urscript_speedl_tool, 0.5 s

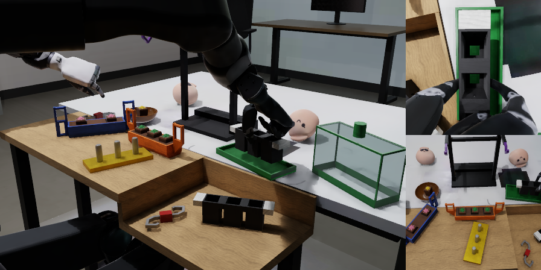R 127 348 923, -20 95 25, 81 2 58, 35, tips -4 92 169, -5 145 185, -15 93 120, -33 96 122, -55 97 119. L -339 336 1291, 30 81 51, 86 0 -51, 34, tips -1 109 159, -1 165 168, 8 104 106, 27 105 107, 46 109 110. Camera 418, 0 34 94, 100 1 0

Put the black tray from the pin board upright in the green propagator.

speedl(in_tool([0.007, 0.010, 0.017, -0.01, 0.01, 0.02]), a=5) # right
rq_move(255) # right
set_thumb([0.000, 0.000, 0.000]) # right
set_index([0.000, 0.000, 0.000]) # right
set_middle([0.000, 0.000, 0.000]) # right
set_ring([0.000, 0.000, 0.000]) # right
set_little([0.000, 0.000, 0.000]) # right
speedl(in_tool([0.000, 0.000, 0.000, 0.00, 0.00, 0.00]), a=5) # left
rq_move(158) # left
set_thumb([0.000, 0.000, 0.000]) # left
set_index([0.000, 0.000, 0.000]) # left
set_middle([0.000, 0.000, 0.000]) # left
set_ring([0.000, 0.000, 0.000]) # left
set_little([0.000, 0.000, 0.000]) # left
